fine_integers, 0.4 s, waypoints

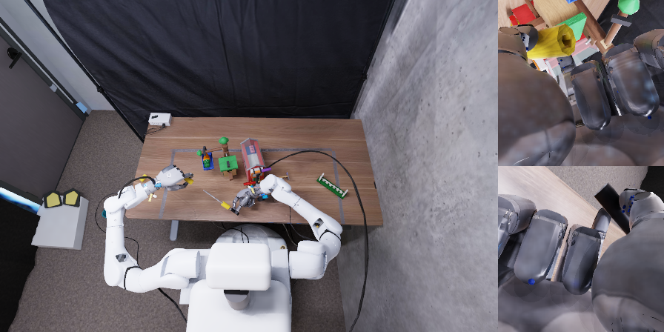R 317 67 94, -83 39 -40, -52 -27 81, 14, tips -53 -151 231, -51 -173 231, -28 -145 135, -6 -146 132, 13 -153 122. L 420 291 277, 38 -26 -89, 73 -51 46, 20, tips -67 153 215, -69 184 218, -37 152 123, -16 154 122, 3 162 113. Camera -103 -32 1455, 46 2 -89, 1 -100 -2
31655,6720,9405,17159,-16387,-14674,1370,-5313,-15076,23103,-5115,-17256,23143,-2783,-14506,13527,-635,-14635,13158,1283,-15268,12247,42002,29121,27728,24008,12459,3099,2001,-6735,15264,21521,-6894,18366,21762,-3660,15170,12323,-1584,15423,12161,326,16175,11345

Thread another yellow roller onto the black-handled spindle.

31680,6698,9376,17167,-16384,-14655,0,-5326,-15055,23113,-5113,-17251,23141,-2784,-14510,13524,-635,-14635,13158,1283,-15268,12247,41584,26989,24385,23892,12709,3016,0,-6742,15250,21527,-6889,18355,21758,-3660,15170,12324,-1589,15432,12146,325,16175,11344
